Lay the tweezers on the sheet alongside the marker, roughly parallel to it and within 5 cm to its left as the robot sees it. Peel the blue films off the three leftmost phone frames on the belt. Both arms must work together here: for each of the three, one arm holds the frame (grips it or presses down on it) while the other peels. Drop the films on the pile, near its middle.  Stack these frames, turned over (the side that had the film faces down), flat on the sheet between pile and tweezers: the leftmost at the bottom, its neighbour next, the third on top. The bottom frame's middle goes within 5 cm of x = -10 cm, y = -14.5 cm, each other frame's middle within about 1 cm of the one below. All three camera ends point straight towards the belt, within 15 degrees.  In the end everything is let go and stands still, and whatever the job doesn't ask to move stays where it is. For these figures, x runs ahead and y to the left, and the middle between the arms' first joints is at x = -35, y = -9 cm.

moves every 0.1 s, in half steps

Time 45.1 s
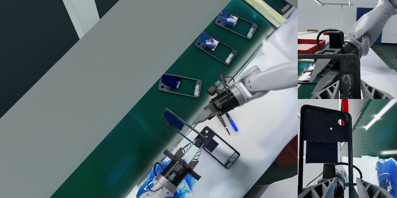C575 R540810311417512445512599504020e655752347 L545802296562499578578496438022e522763181

R485490489490498508500 L510468492514494486490
R485490489490500506500 L511474489512496487490
R489492489491500506500 L507478491511496489490e515512490
R494494491493498505500 L503484497508496493490e514510492
R489490489488498507500 L507478495512496487490
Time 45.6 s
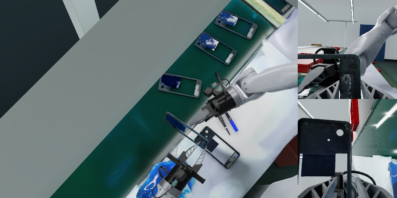C575 R537806310417502444506600495020e651755346 L548796293558483580580493441022e525764178

R483482485482500514500 L510468492518494480490
R488490486488500509500 L509482494510496487490
R496502491 L504496500
L497494503
L497496503
L497496503
L497496503
L497496503
L498496501
hold
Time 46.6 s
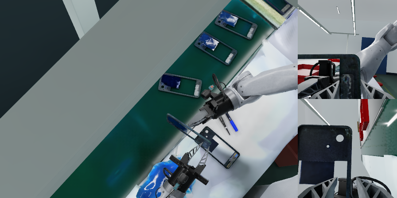C575 R535805308417494445501599488020e649758345 L549793293554474580581491442022e527766177

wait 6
R493500492
R485500484
R479498480497500499500
R478496478
R482496481
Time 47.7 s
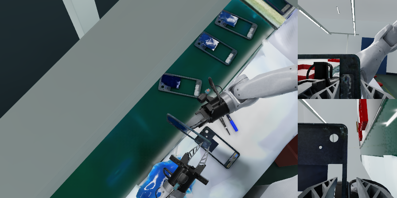C575 R532805305417495445502599488020e646760344 L549793293554474580581491442022e527766177

R484496483497498499500
R490498491497500499480
R495496498500500500480
R498498501500500500493
hold
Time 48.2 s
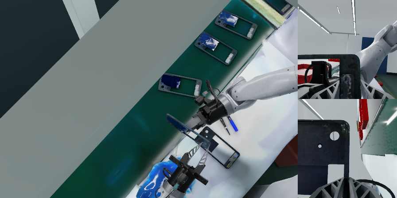C575 R530805303417495444502599487005e645760344 L549793293554474580581491442022e527766177

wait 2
L500500500500500500533
L499500498500500500533
L492500490491502493525
L484500481480502487506
R501498502505500507496 L473508481474502484500
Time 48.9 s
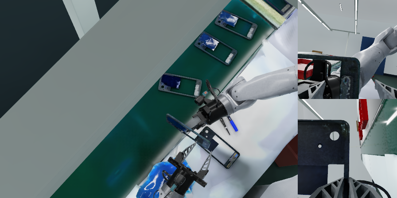C575 R530805303417495444502599488005e645761344 L547792290554477581579480442053e526763175

R500498500509502512496 L465514484472504483500
R499500498511502517496 L465516499471504481500
R500500496515502520496 L464518512471502481500
R499502498515502522496 L468516517471502481500
R501500497516502524496 L468512517472504483500
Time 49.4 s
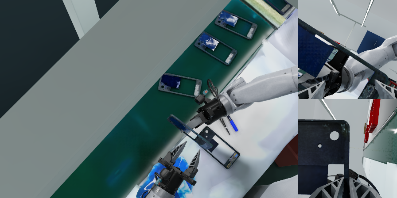C575 R530804304418487445484599501005e643763343 L538795292554489584571452448053e523760175

R501502497516502524496 L471506518474504483500
R500500496516502524496 L469502519473502481500
R499502496516504524496 L471500518471504481500
R499500496515502522496 L474496517474504484500
R500502496509500512496 L483496511486500491500
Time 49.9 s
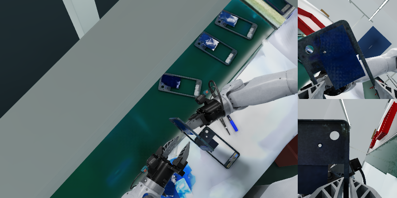C575 R530804303420479444465592516005e640766340 L532794296556499583560431459053e520758179

R499500498506502510496 L488498507486500493500
R501500497507502512496 L488498507483502490500
R501502497506500510496 L486494508486502493500
R501500497506500510496 L488496507489500494500
R499500498505500507496 L491498506491500495500
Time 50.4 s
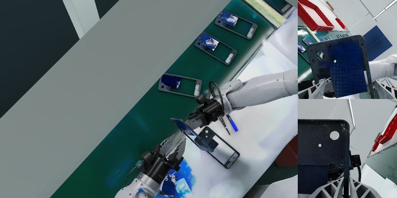C575 R530804303421476443457587522005e638768339 L529792298557504582554422467053e518757180

R499500496505500507496 L493498503488502492500
R501498497506500509496 L491496506483502490500
R501498497506500509496 L491498506486502491500
L494500502494500496500e503506501
L498504501
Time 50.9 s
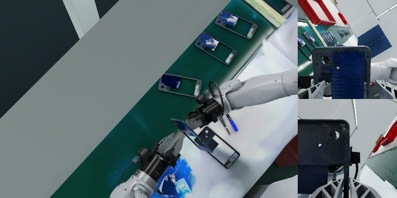C575 R530804303423474442452584526005e637768339 L528790299559508581548417473053e518756181

L499506498
L501506497
L499506498
L499506498
L502504499
L502502499
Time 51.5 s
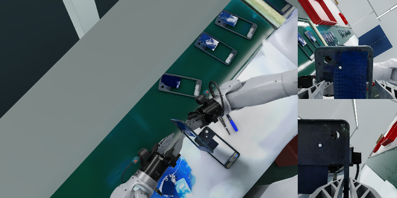C575 R530804303423474442452584526005e637768339 L528791299558508581548416474053e518757181

hold
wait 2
L504500511
L510500520
L514498524499500498500
L512496525
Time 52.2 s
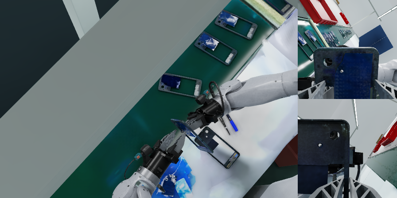C575 R530804303423474442452584526005e637769339 L530792302558509581548416475053e518758183

L510496520
L508498514
L505498507
L501498504
L501496502500500500460
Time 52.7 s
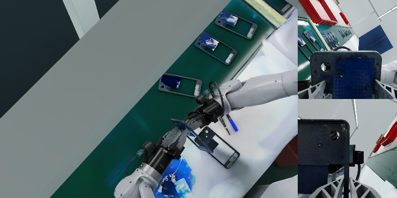C575 R530804303423474442452584526005e637769339 L531792304558509581547416475048e518759184

L501496502500500500460
L501500502498500501460
L501498502500500500460
L500498500501500502460
L496498495
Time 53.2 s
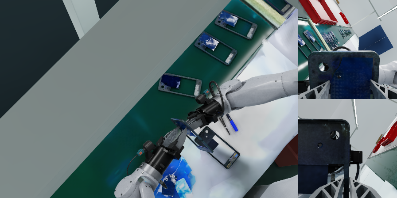C575 R530804303423474442452584526005e637769339 L531791305558509581548416475043e518759184

L493498492
L488500487502498499490
L486500486502496499490
L487500488502494499490
L488498487503492497490
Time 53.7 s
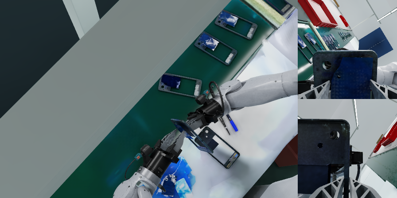C575 R530804303423473442452584526005e637769339 L529791302556507583548416474043e518758182

L490498487503492497490
L490502487504492499490
L493500492
L498500494
hold
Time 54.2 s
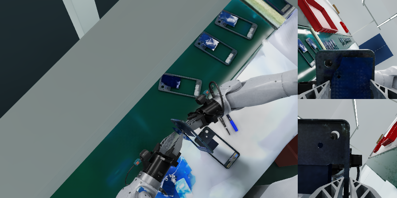C575 R530804303423473442452584526005e637769339 L528791300553504585548416475043e519758179

hold
hold
R510506503505504491496 L492506486495502509490
R521512504511506485496 L488514470489506520490
R535510506515508479496 L479516459485508527490
R540508508518510475496 L479518452484508530490
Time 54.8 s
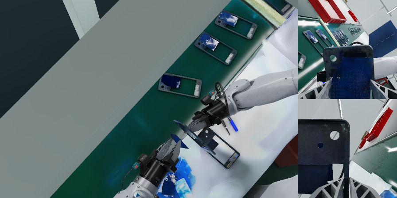C575 R534808303417489445465587535005e645763342 L525794294555519581559422479043e518752176

R544506508519510473496 L480524450484508530490
R542508509520510470496 L480526450482508531490
R542506507521510472496 L482530451482508531490
R542506507523510471496 L484532455484510530490
R539508506521510472496 L488536455483510528490
